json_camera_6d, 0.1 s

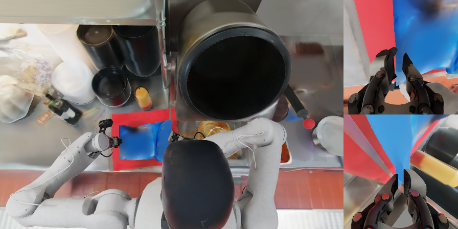R -4 119 1196, -65 -22 73, -64 -36 -68, 9. L -286 150 1187, 23 10 97, 96 -20 -21, 9. Camera 1256, 1 -33 -94
{"right": {"position": [-0.004, 0.119, 1.196], "rotation": [-0.407, 0.909, -0.092, -0.640, -0.355, -0.681], "gripper": 0.009}, "left": {"position": [-0.286, 0.150, 1.187], "rotation": [-0.171, -0.976, 0.137, 0.959, -0.197, -0.205], "gripper": 0.009}}

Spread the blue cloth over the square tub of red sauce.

{"right": {"position": [0.036, 0.123, 1.191], "rotation": [-0.437, 0.890, -0.132, -0.541, -0.378, -0.751], "gripper": 0.000}, "left": {"position": [-0.251, 0.151, 1.176], "rotation": [-0.191, -0.972, 0.139, 0.931, -0.224, -0.288], "gripper": 0.000}}
